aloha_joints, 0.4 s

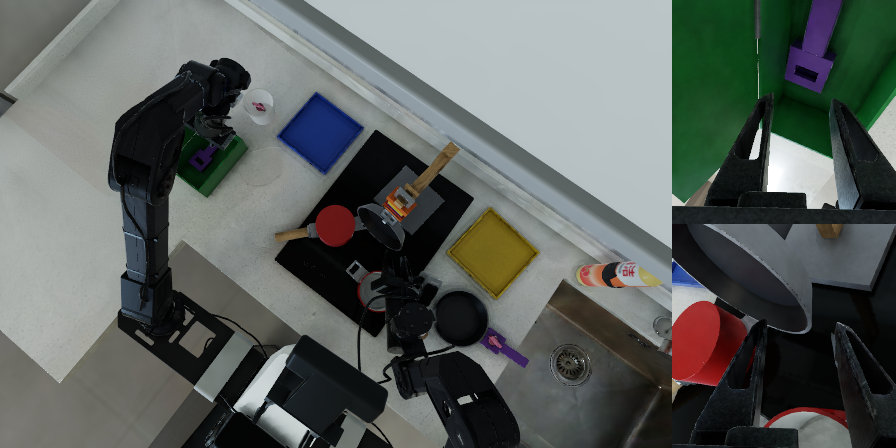R joints 45 121 -31 -82 -16 26, 356 -31 97, 77 48 -42, 25 -84 -49, 39. L joints 16 115 -96 58 19 9, 343 482 107, -19 37 -91, 4 -92 -38, 31. Camera 235 47 900, 14 9 -99, 56 -83 0
[0.272, 2.012, -1.676, 1.018, 0.340, 0.158, 0.31, 0.791, 2.108, -0.540, -1.438, -0.279, 0.449, 0.38]

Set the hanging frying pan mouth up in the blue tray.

[0.272, 2.012, -1.676, 1.018, 0.340, 0.158, 0.30, 0.806, 2.088, -0.497, -1.457, -0.293, 0.454, 0.40]
